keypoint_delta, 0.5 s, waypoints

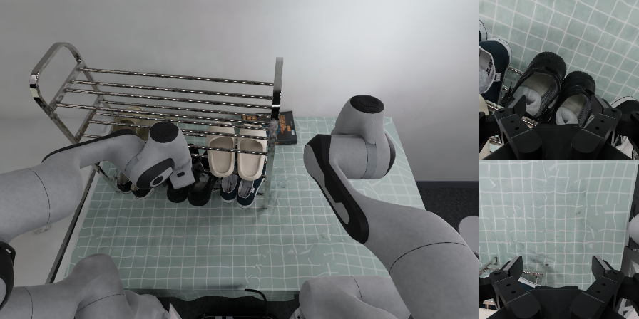R 262 759 428, 0 100 1, 2 1 -100, 85. L -201 860 479, -3 99 13, -93 2 -37, 81. Camera 1091, -1 83 55, 100 1 0

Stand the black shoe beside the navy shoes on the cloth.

L498570510547499519452501481
